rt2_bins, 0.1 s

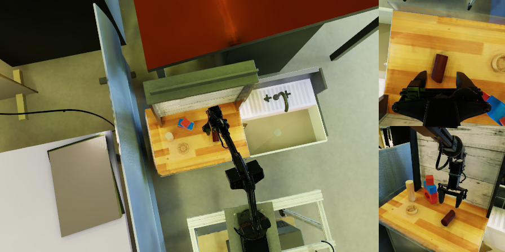R 370 71 74, -28 -3 -96, -17 99 2, 49. Camera 230 201 1220, 15 -3 -99, -16 -99 0

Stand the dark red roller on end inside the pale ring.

0 127 127 122 127 130 120 34
